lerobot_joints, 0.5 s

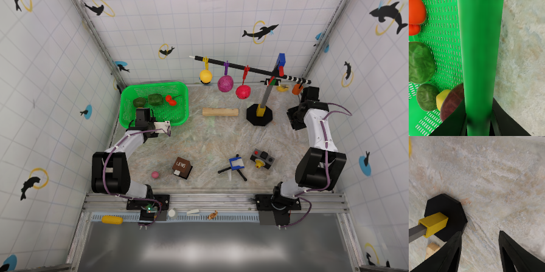R joints -14 87 74 -53 0 60, 347 -392 167, 41 -11 -91, -89 -29 -36, 37. L joints -2 84 47 -13 -3 86, 379 301 98, 65 2 -76, -76 -6 -65, 13. Camera -177 1 945, 50 4 -87, 1 -100 -4
{"right_j1.pos": -13.8, "right_j2.pos": 86.6, "right_j3.pos": 74.2, "right_j4.pos": -52.9, "right_j5.pos": -0.2, "right_j6.pos": 60.3, "right_grip.pos": 38, "left_j1.pos": -2.4, "left_j2.pos": 83.8, "left_j3.pos": 46.7, "left_j4.pos": -12.8, "left_j5.pos": -2.5, "left_j6.pos": 85.7, "left_grip.pos": 14}

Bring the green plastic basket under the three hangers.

{"right_j1.pos": -13.8, "right_j2.pos": 86.6, "right_j3.pos": 74.2, "right_j4.pos": -52.9, "right_j5.pos": -0.2, "right_j6.pos": 60.3, "right_grip.pos": 37, "left_j1.pos": -14.8, "left_j2.pos": 83.1, "left_j3.pos": 44.4, "left_j4.pos": -11.0, "left_j5.pos": -9.9, "left_j6.pos": 77.0, "left_grip.pos": 0}
